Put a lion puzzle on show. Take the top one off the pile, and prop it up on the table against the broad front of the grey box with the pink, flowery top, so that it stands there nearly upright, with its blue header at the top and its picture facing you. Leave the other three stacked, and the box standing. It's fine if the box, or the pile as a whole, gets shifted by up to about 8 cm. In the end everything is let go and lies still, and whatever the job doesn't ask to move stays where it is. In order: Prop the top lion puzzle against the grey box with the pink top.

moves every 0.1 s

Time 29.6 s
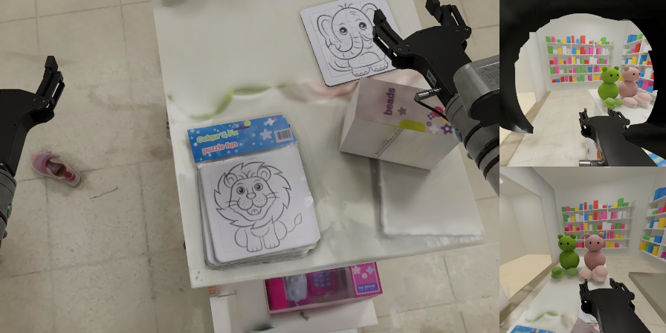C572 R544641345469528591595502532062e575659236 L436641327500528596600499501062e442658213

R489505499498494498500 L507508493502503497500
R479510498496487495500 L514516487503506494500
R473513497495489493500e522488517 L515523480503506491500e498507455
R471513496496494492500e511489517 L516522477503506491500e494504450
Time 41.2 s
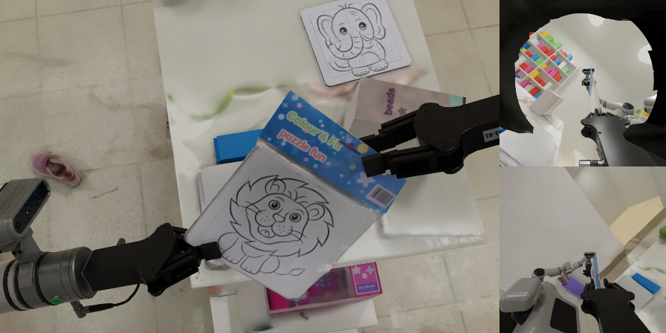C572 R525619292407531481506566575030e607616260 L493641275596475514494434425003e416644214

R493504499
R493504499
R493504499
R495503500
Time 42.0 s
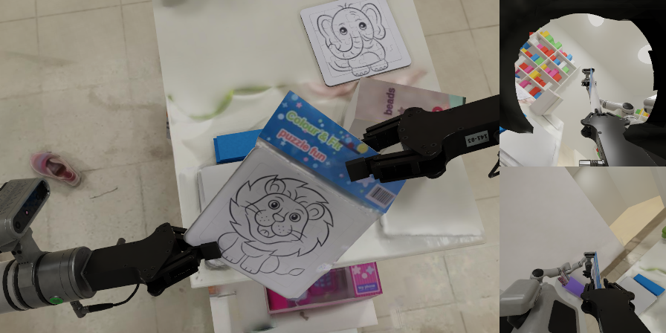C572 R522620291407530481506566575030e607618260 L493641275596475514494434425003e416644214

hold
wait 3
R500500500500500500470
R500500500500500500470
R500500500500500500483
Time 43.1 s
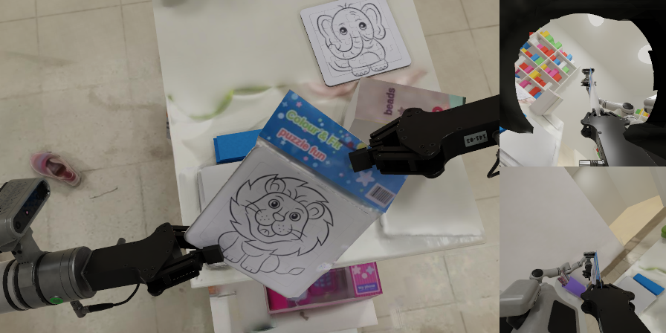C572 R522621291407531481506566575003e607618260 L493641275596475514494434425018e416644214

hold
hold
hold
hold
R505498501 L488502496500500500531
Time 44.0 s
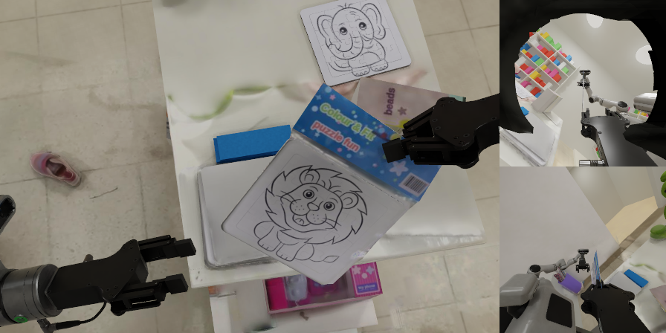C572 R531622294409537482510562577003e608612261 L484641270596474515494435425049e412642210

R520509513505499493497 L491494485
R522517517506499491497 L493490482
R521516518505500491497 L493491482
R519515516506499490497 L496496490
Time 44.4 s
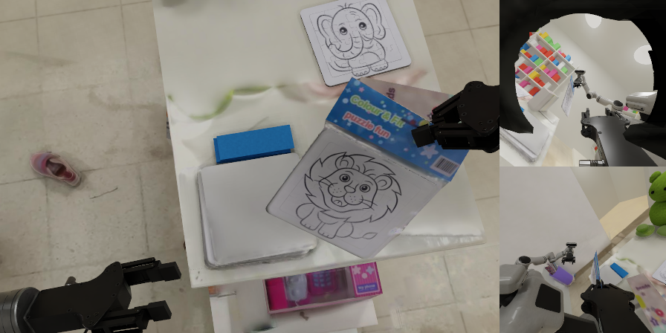C572 R540629301415550485517555582003e606605264 L481637264596474514494435425049e409641204

R517516516507499488497 L498499497
R509508510504499493497
R507505508505499493497
R510509509507499490497
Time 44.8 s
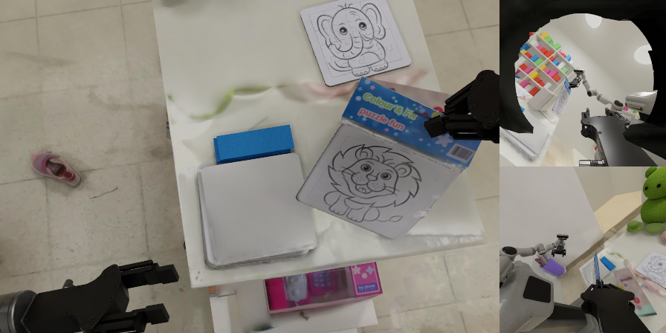C572 R544633304421560487522548585003e603600266 L481637263596474514494435425049e409641203

R510508509508498489497
R508506508508498488497
R505504507509497489497e504487497
R504504505509497491497e505489496
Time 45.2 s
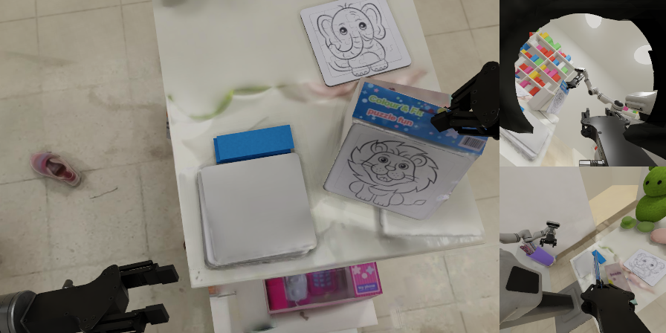C572 R548637308433573492526534590003e604596265 L481637263596474515494434425049e409641203

R502502504508498493497
R502504503507497493497
R501506503507497494497
R500506502508497496497
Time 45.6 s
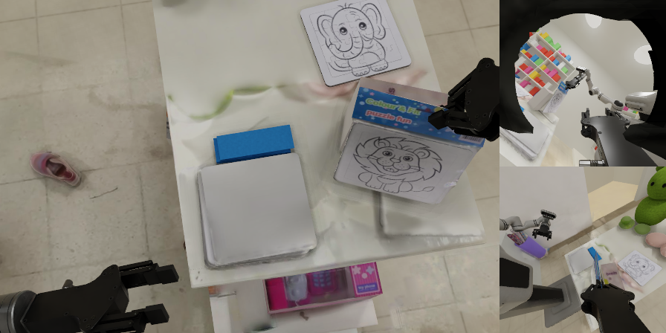C572 R548639309441581498525520595003e606595264 L481637263596474515494434425049e409641203

R500505502507497498497
R501505502506498498497
R500505502506498499497
R500506502507497500497
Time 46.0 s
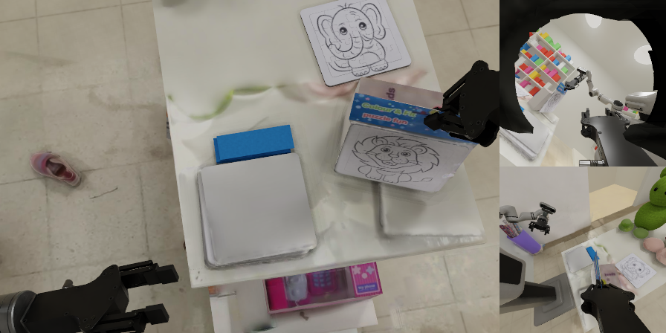C572 R548641310443582503521511597003e609597262 L481637263596474515494434425049e409641203

R501504501504498500497
hold
hold
hold
R501504505498500500497
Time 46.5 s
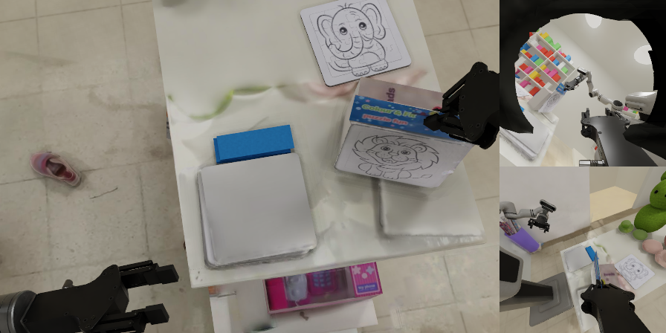C572 R548642310443582504520509597003e610598261 L481637263596474515494434425049e409641203

R502509510495500501497
R500507509495500501497
R498504506497500501497
R498501502499499500514
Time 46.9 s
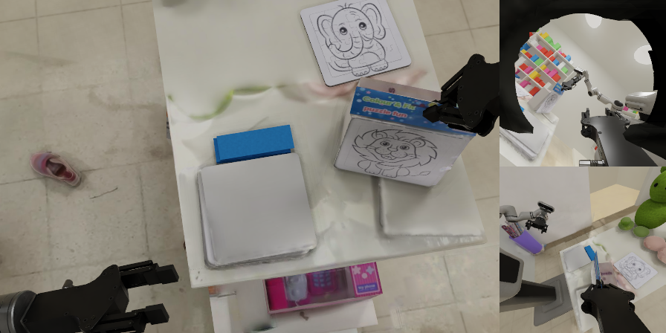C572 R549645313441581500520515597004e605598265 L481637263596474515494434425049e409641203

R500501500499499500507
R500501503500500500510
R501503506
R500499504500500500540
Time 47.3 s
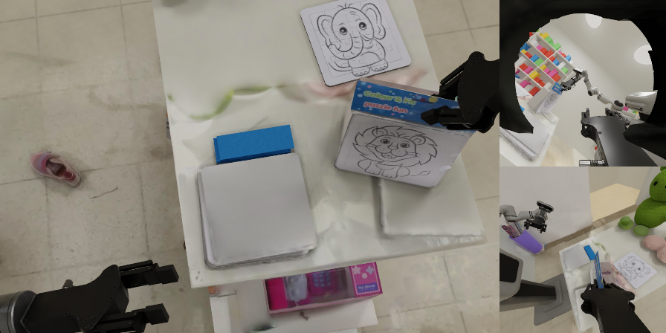C572 R549646315441581500520515597021e603597266 L481637263596474515494434425049e409641203

R500496502500500500540
R504487501500499500533
R509478502500499500515
R514469498502500499505
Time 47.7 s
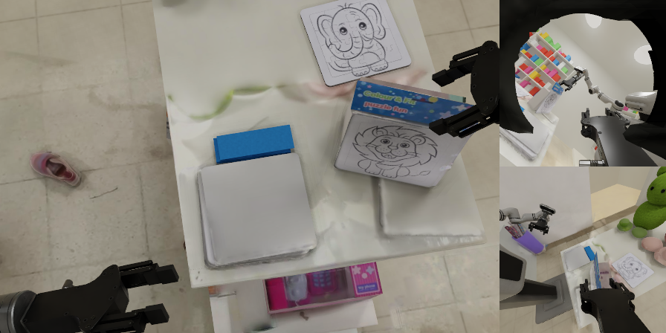C572 R552640315441581499520515597060e601593267 L481637263596474515494434425049e409641203

R517464493
R511477495
R503491499
hold
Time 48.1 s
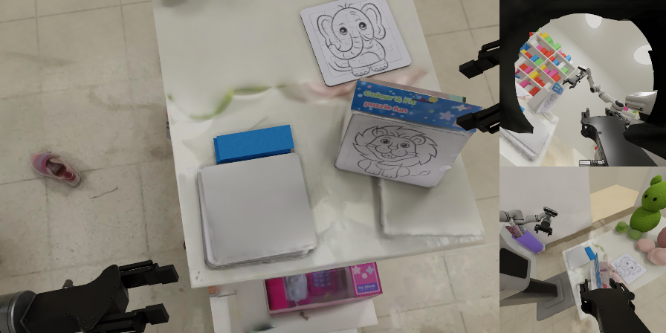C572 R555633313442581500520514597061e602588265 L481637263596474515494434425049e409641203

hold
hold
hold
hold
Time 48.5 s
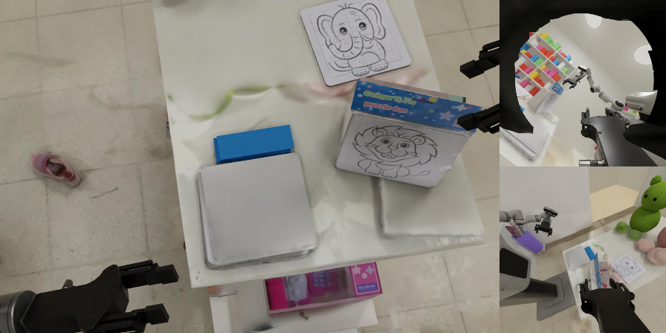C572 R555632313442581500520514597061e602588265 L481637263596474515494434425049e409641203

hold
hold
hold
hold
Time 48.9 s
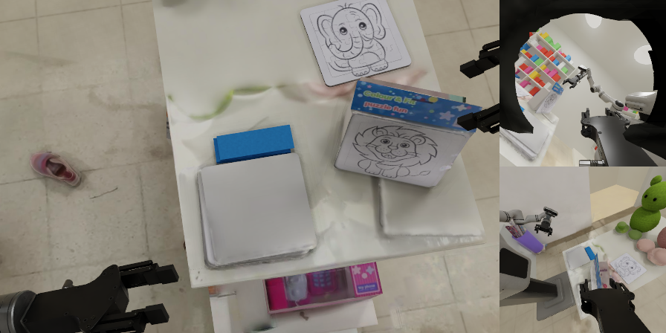C572 R555632313442581500520514597061e602588265 L481637263596474515494434425049e409641203

hold
hold
hold
hold
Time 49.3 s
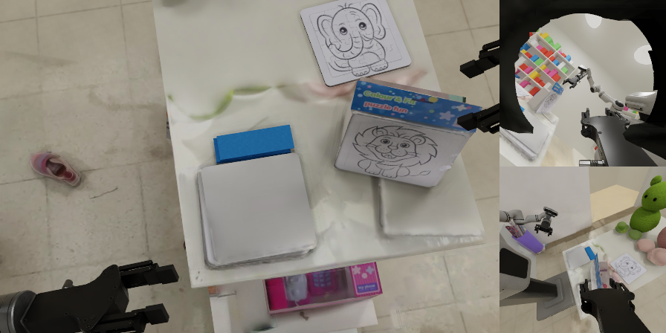C572 R555632313442581500520514597061e602588265 L481637263596474515494434425049e409641203

done
